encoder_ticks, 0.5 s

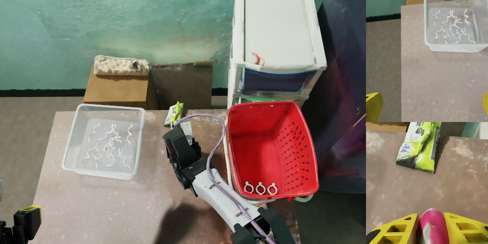R joints 31 124 85 -9 18 16, 496 -12 59, 70 6 -71, 13 -99 4, 22. L joints 38 65 78 -69 26 34, 250 350 285, 66 -5 -75, -7 -100 1, 94. Camera 153 -1 864, 46 -2 -89, -1 -100 1
2400,3454,3011,1942,2250,2226,22,2478,2793,2934,1263,2349,2430,94

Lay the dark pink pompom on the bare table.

2408,3506,2968,2050,2240,2236,18,2478,2793,2934,1263,2349,2430,94
